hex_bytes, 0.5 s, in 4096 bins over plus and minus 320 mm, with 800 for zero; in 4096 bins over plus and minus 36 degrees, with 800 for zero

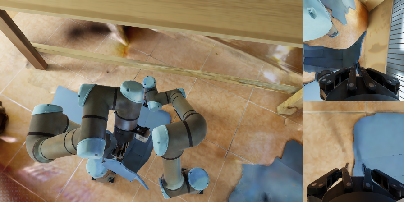R -12 1441 600, 0 100 0, -49 0 -87, 49. L -120 868 135, -20 82 -54, -28 -58 -77, 8. Camera 1471, 0 92 39, 100 0 0

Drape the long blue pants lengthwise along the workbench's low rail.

80080380F8027F97FAFFF800800800800800800FED
